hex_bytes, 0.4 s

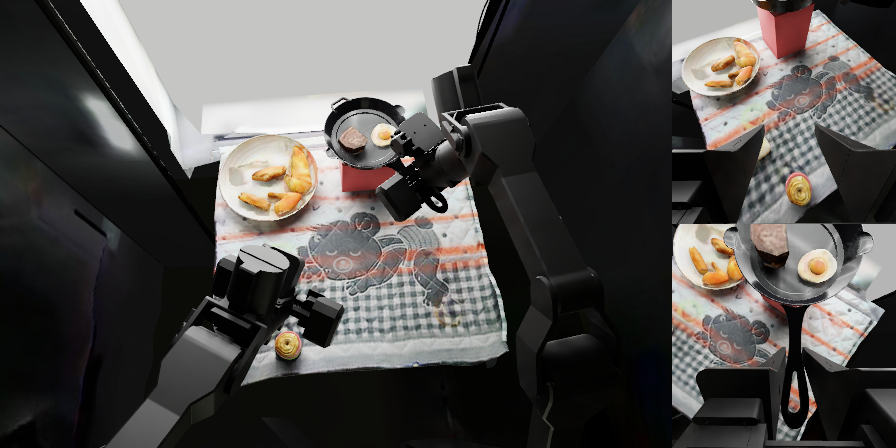R 126 630 358, -23 93 29, 78 0 63, 17. L -70 647 190, 27 77 58, 91 0 -42, 58. Camera 765, -1 91 41, 100 1 0

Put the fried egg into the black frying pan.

8007FB7F98017EF7F88958027FC7FD80080080050C
